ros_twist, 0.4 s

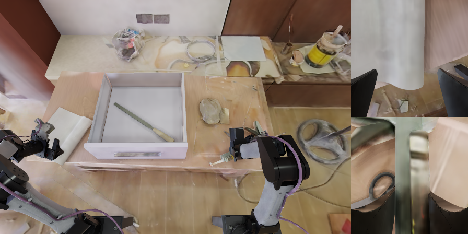R 347 -388 58, 32 -73 -61, -93 -36 -6, 36. L 335 583 102, 53 -24 -81, -39 -92 1, 86. Camera 63 0 977, 45 -1 -89, 0 -100 1

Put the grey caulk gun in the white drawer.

right_twist: {linear: {x: -0.044, y: -0.002, z: 0.027}, angular: {x: 0.00, y: 0.22, z: 0.00}}
right_gripper: {position: 0.000}
left_twist: {linear: {x: 0.000, y: 0.000, z: 0.000}, angular: {x: 0.00, y: 0.00, z: 0.00}}
left_gripper: {position: 0.087}
